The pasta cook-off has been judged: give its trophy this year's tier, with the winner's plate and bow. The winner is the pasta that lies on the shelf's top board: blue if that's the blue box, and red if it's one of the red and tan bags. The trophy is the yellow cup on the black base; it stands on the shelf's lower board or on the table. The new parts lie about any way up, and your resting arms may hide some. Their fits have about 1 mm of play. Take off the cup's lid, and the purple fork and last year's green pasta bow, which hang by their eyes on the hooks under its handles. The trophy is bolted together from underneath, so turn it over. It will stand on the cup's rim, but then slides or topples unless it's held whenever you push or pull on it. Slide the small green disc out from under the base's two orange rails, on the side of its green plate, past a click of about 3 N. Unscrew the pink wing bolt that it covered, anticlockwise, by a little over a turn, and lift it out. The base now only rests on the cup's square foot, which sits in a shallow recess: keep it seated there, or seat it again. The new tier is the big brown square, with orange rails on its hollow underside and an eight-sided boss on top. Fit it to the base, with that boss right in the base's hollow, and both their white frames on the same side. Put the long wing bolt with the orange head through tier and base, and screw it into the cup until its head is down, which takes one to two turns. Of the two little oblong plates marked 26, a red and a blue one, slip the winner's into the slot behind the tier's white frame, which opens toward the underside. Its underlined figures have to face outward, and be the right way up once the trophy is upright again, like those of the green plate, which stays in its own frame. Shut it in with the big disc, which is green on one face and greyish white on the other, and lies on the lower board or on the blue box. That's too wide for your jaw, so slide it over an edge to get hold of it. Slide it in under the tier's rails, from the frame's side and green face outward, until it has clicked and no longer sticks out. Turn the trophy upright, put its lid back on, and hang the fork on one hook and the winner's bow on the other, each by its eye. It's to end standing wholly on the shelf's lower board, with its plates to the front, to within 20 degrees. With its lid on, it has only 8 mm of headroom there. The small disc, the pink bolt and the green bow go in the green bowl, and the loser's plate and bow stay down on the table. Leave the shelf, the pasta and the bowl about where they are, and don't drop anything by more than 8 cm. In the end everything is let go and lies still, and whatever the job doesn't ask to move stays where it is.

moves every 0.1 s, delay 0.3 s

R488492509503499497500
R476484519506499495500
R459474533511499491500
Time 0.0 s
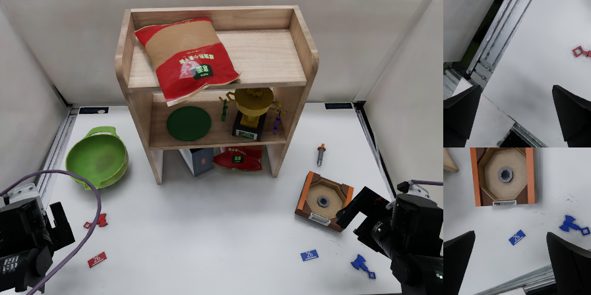C556 R583664310514571569585528455089 L390674296441567545577530556089

R454463545517502488500
R452456556522506486500
R452453561526509486500
R451454563528510487500
R451453564530510488500
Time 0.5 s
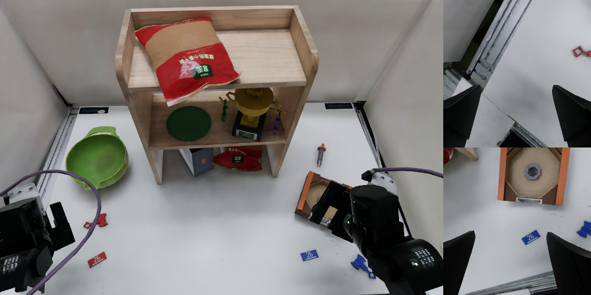C556 R563662317510567573594519470089 L390674296441567545577530556089

R448455564531508488500
R445458563530507488500
R447462558528505489500
R450463554527504490500
R459466547524504492500
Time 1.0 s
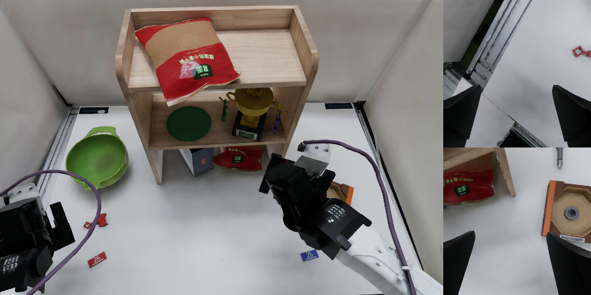C556 R538656338520546587596507474089 L390674296441567545577530556089

R464467541522503493500
R471470534519503495500
R474473527517503496500
R484475518513503498500
R492475511510503500500
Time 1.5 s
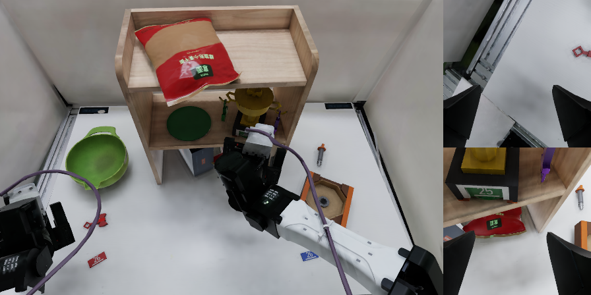C556 R520655354523524594597498477089 L390674296441567545577530556089

R497476508508503503500
R500477507507503505500
R500478507507503506500
R500478507507503506500
R500479507507503507500
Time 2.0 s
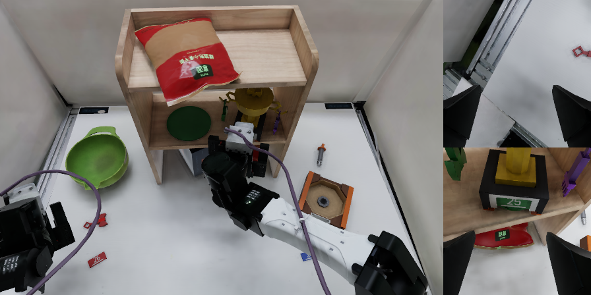C556 R515654356523517596597492478089 L390674296441567545577530556089

R500479507507503507500
R501483506507503507500
R503489504505503506500
R503503499
R502511496496499497500
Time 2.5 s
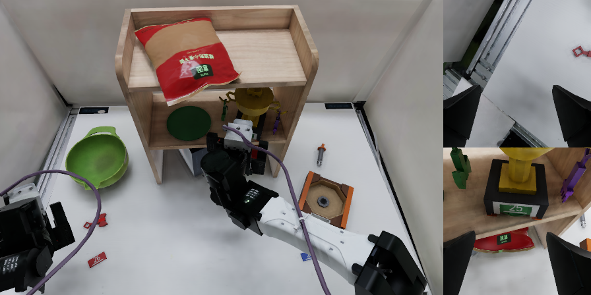C556 R514648358524512596597499476089 L390674296441567545577530556089

R501512496495499496500
R501512496495498495500
R500511496496498495500
R500509497497498496500
R499507497497498497500
